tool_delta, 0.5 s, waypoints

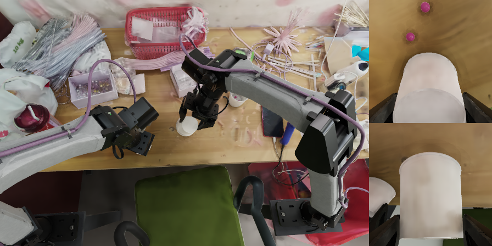R 35 614 228, -34 89 -29, 92 25 -31, 56. L -133 658 179, 5 99 14, 93 0 -37, 59. Camera 707, 2 94 35, 100 -3 0

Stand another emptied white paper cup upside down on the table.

R477532512489485533495 L500500500500500500491
